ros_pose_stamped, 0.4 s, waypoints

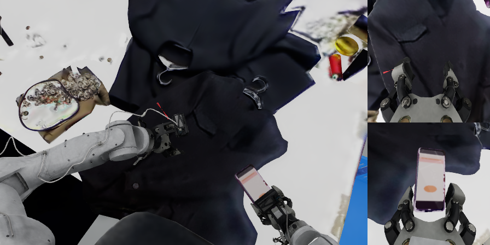R 393 -186 89, 43 65 -63, 89 -44 15, 83. L 428 148 109, 51 -46 -73, -73 -68 -7, 76. Camera 189 1 1012, 32 17 -93, 47 -88 0
right_pose: {position: {x: 0.3931, y: -0.1857, z: 0.0890}, orientation: {x: -0.751, y: -0.502, z: -0.396, w: 0.166}}
right_gripper: {position: 0.0831}
left_pose: {position: {x: 0.4282, y: 0.1478, z: 0.1095}, orientation: {x: 0.847, y: -0.383, z: 0.351, w: 0.115}}
left_gripper: {position: 0.0761}

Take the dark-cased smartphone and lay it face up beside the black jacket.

right_pose: {position: {x: 0.4002, y: -0.3081, z: 0.0768}, orientation: {x: -0.831, y: -0.357, z: -0.417, w: 0.091}}
right_gripper: {position: 0.0428}
left_pose: {position: {x: 0.4545, y: 0.1819, z: 0.1050}, orientation: {x: 0.924, y: -0.173, z: 0.339, w: 0.027}}
left_gripper: {position: 0.0619}
